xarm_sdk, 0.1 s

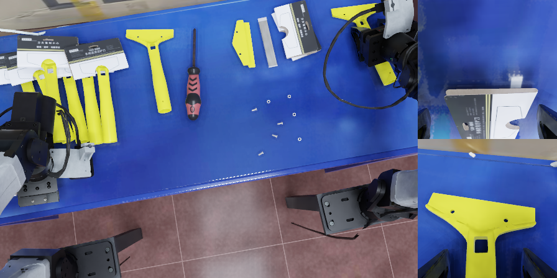R 355 -390 17, 74 10 -66, 12 -99 -1, 57. L 194 325 22, 1 34 -94, -100 4 0, 87. Camera 75 7 799, 15 -3 -99, -20 -98 0
right.set_servo_cartesian([355.1, -390.1, 16.6, -179.4, -48.6, 6.7])
right.set_gripper_position(493)
left.set_servo_cartesian([194.4, 324.6, 22.0, -179.9, 19.9, -92.1])
left.set_gripper_position(753)

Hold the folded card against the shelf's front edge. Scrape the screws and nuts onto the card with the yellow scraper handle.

right.set_servo_cartesian([356.1, -388.2, 13.6, -179.8, -49.3, 7.9])
right.set_gripper_position(488)
left.set_servo_cartesian([190.1, 325.3, 15.4, -180.9, 20.1, -92.2])
left.set_gripper_position(755)
